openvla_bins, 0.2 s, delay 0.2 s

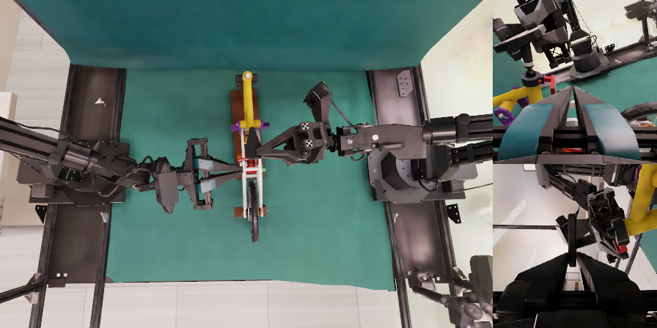R 30 -22 483, -99 14 -8, -5 21 98, 8. L -18 15 547, 100 -6 3, 6 98 17, 0. Camera 793, 2 -22 -97

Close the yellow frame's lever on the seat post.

129 128 128 129 129 129 0 128 128 128 128 128 128 0
